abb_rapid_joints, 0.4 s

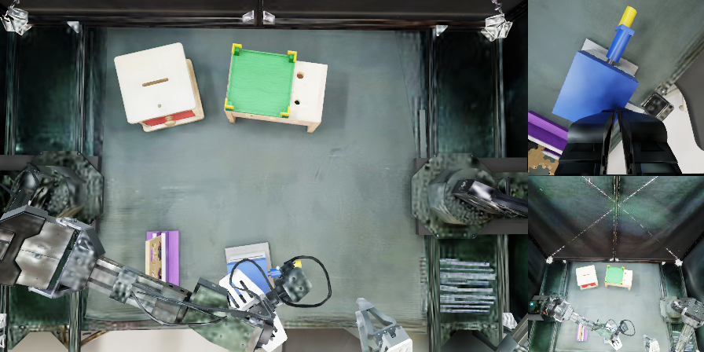R joints 61 10 6 -39 98 50, -216 -196 200, 61 37 -70, -72 -10 -69, 40. L joints -23 31 -26 -1 84 -61, -206 13 141, -2 -2 -100, -81 -59 3, 0. Camera -2 2 884, 6 -2 -100, 0 -100 2
T_ROB_R: MoveAbsJ [60.7,9.6,6.1,-39.3,98.2,50.4], vmax, fine, tool0;
T_ROB_R: g_MoveTo 39.6;
T_ROB_L: MoveAbsJ [-23.4,30.5,-26.2,-0.6,83.9,-60.7], vmax, fine, tool0;
T_ROB_L: g_MoveTo 0.0;

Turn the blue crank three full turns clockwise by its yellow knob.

T_ROB_R: MoveAbsJ [62.7,7.3,27.3,-56.8,78.7,63.6], vmax, fine, tool0;
T_ROB_R: g_MoveTo 39.8;
T_ROB_L: MoveAbsJ [-23.3,30.5,-25.7,-0.6,83.8,-60.6], vmax, fine, tool0;
